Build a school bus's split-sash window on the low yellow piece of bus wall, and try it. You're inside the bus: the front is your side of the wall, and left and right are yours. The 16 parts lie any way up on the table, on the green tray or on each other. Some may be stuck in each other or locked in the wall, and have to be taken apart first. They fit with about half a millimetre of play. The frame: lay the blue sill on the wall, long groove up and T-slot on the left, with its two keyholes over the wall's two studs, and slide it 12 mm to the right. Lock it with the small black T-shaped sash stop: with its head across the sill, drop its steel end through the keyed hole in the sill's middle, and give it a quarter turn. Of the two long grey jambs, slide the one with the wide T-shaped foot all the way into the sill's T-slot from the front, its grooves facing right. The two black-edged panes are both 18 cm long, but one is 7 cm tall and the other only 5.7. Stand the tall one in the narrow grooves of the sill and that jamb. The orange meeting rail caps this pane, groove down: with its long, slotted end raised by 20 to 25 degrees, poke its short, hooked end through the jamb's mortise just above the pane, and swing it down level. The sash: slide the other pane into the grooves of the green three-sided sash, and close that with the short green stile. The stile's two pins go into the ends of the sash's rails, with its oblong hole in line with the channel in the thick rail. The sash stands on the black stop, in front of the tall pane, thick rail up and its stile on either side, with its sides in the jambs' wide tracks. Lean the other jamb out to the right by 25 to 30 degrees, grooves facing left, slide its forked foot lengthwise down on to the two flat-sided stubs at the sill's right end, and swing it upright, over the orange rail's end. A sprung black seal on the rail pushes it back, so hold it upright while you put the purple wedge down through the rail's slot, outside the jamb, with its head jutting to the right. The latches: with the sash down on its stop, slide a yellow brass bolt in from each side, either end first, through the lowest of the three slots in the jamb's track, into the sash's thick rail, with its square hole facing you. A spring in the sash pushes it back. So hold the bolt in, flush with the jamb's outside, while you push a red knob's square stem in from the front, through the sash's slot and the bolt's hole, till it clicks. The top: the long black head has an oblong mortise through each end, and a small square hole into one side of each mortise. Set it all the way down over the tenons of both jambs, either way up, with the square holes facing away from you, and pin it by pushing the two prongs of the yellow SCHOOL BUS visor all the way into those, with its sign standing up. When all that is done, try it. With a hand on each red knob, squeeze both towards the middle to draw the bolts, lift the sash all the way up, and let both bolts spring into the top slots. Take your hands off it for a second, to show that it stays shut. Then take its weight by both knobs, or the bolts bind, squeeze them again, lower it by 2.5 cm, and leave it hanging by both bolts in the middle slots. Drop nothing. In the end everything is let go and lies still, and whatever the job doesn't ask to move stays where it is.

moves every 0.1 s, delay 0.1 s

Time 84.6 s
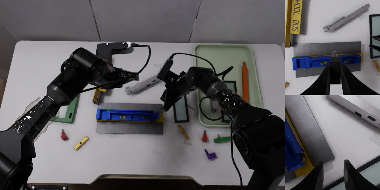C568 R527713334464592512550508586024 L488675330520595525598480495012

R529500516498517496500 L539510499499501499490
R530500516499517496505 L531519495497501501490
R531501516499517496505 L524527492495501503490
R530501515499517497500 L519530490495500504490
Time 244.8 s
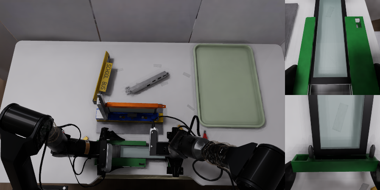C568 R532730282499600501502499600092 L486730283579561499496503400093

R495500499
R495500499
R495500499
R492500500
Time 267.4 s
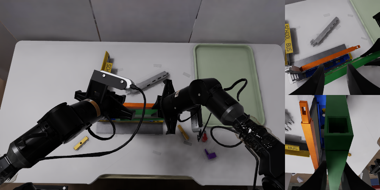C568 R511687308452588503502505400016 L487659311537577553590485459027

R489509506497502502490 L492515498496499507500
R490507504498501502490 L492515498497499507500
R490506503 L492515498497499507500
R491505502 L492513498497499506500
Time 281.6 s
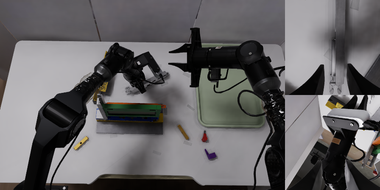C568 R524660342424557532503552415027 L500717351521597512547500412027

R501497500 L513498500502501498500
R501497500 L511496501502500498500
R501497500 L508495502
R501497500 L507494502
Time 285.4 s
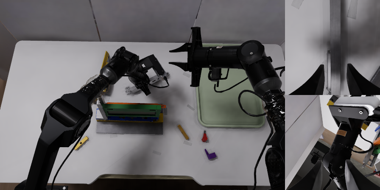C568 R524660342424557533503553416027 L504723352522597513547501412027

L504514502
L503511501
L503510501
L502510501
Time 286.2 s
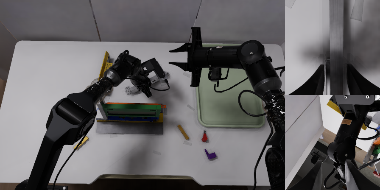C568 R524660342424557533503553416027 L506729353522597514547502412027

L501496499
L500497499
L500498498
L499499497
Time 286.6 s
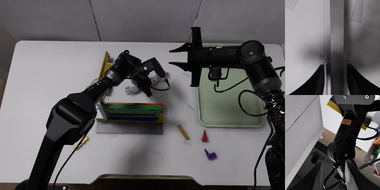C568 R524660342424557533503553416027 L506728353523596514547502412027

L499499497
L499499497
L499499497
L499499497
L499499498
L499499498
hold
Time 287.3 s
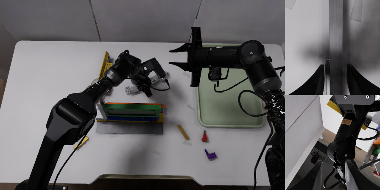C568 R524660342424557533503553416027 L506728352522597513547501412027

hold
L500499500500500500473
L500500499500500500473
L500500499500500500487
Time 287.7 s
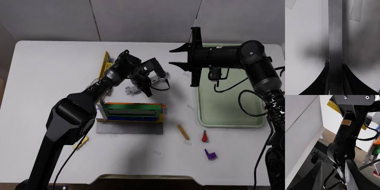C568 R524660342424557533503553416027 L506728352522597513547501412014

L500500500500500500487
L500500500500500500487
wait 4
R499504499499501500500 L500492500
R498508498498502500500 L501484500
R498507498 L501478500
R499507499 L502471502
R499505499 L496473502500494495490
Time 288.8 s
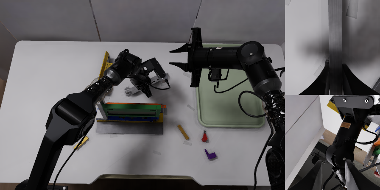C568 R524660342425557533502553415027 L505726351521597511547499412014

R498505498 L489477501499487491490
R498505498 L488481500496482489490
R498505498 L490484503495479488490
R499504499 L494482506494479487490
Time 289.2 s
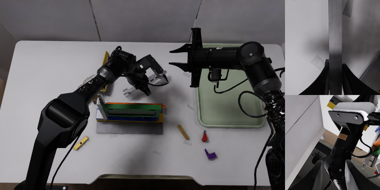C568 R524660342425557534502553415027 L503720348526596509557492418014

R499504499 L497480506494479487490
R499503499 L500478506494480487490
R499503499 L501478505493480487490
R499503499 L502477506493480487490
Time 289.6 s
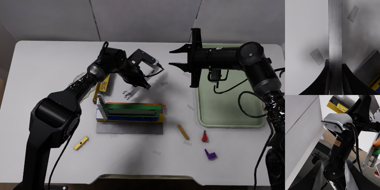C568 R524661342425557534502553415027 L502715348537593507574475437014

R499503499 L502476506493480487490
R499502500 L502474506492480487490
L503473506492481486490
L503472505491481486490
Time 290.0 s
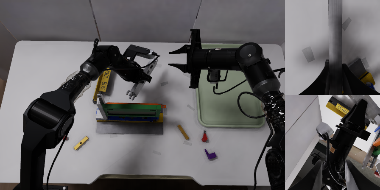C568 R524661341425557533502553415027 L503709348547588506581460457014

L503471503490482486490
L503470503490482486490
L503469502489482486490
L503469502489483486490
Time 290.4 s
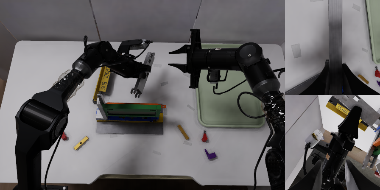C568 R524661341425557533502552415027 L505701348558581507581445480014

L504468502489483486490
L504467501488484486490
L504466501488485485490
L503465500488485485490
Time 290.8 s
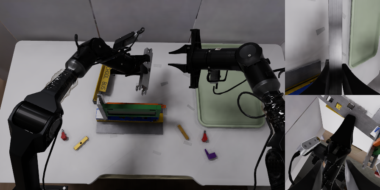C568 R524661341425557533502552415027 L507692348567574508574432503014

L503465500488485485490
L503465499487486485490
L503465499487486485490
L503465498486487485490
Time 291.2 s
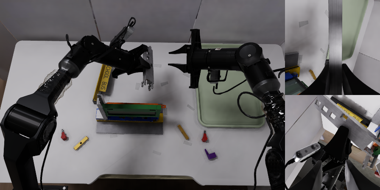C568 R524661341425557533502552415027 L509683347576564509561424525014

L502465498486487484490
L502465498485488484490
L502465497485488484490
L502466497485488484490
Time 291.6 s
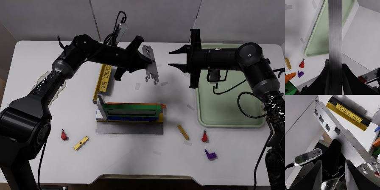C568 R524661341425557533502552415027 L510674345584553510543423546014

L502468496485489485490
L501469497485489485490
L501471497484490485490
L502473496484490485490
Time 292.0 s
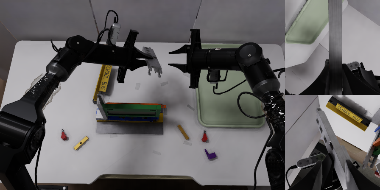C568 R524661341425557533502552415027 L512665343590542512525428564014

L502475496483490485490
L503478496483491485490
L504481497485491487490
L503485498489493490490
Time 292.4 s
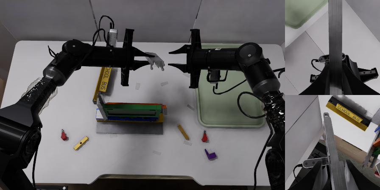C568 R524661341425557533502552415027 L513660341594532514508440580014

L505488498493496493490
L507490498495498495490
L508491497496499495490
L508492497497499495490
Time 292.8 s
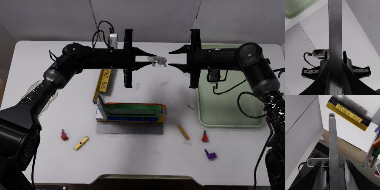C568 R524661341425557533502552415027 L515659340595528515503447585014

L507493498497499496490
L504493499499499497490
L502494500
L501494501
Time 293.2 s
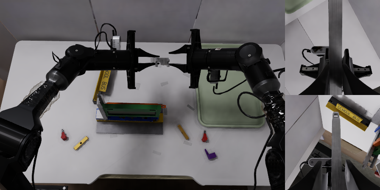C568 R524661341425557533502552415027 L516658339595527514501449586014

L501494501
L500494501
L500494501
L500494501
L500494501
L500494501
L500494501
L500495501
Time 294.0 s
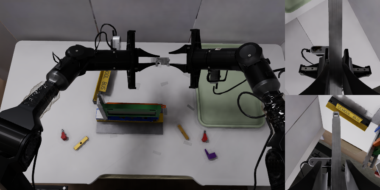C568 R524661341425557533502552415027 L516658339595526515500450586014

L500495501
L500495501
L500495501
L500495501
L500495501
L500496501
L500496500
L500497500
L500497500
L500498501
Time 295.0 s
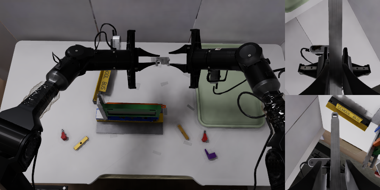C568 R524661341425557533502552415027 L517657339595526515500449586014

L500498501
L500498500
L500498500
L500498501
L500498501
L500498500
L500498500
L500498501
R497504501 L500498501
R493508503500501499500 L500498500
R490510505 L500498500
R489513505498501499500 L500498501
R489515505 L500498501
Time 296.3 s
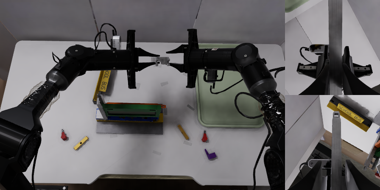C568 R521663343425557534502553415027 L517657339595526515500449586014

R489514506 L500498501
R490512506 L500498500
R491509506 L500498500
R493507505 L500498501
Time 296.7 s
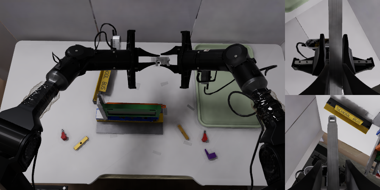C568 R517667344426559533502551414027 L517657339595526515500449586014

R494506505 L500498500
R495507504 L500498500
R496507504 L500498501
R497504503 L500498501
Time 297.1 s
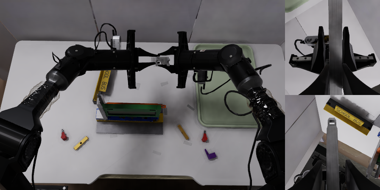C568 R516669345426558534501551414027 L517657339595526515500449586014

R498503502 L500498500
R499500501 L500498500
R499498501 L500498501
L500498500
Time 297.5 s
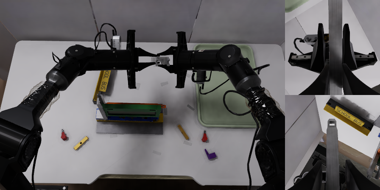C568 R515669345426558534501551414027 L517657339595526515500449586014

L500498500
hold
L500498501
L500498501
R500502499
R500502499
R500502499
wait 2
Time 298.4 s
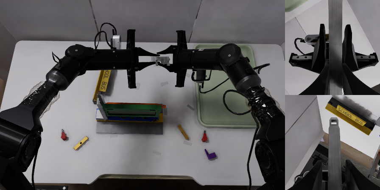C568 R515668345426558534501552414027 L517657340596525515500449586014

R501502499
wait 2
R501502499499500499473
R501502500500500499473
R500501499500500499486
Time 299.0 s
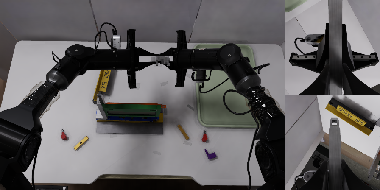C568 R515668346426558534501552415014 L517657339596525515500449586014

R500501500500500499487
R500502499500500499487
R500502499
R500502499
R500502499
R500502499
R500502499
R500502499
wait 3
L500500500500499500514
L500500500500499500513
L500500500500500500510
R500497500 L500503500
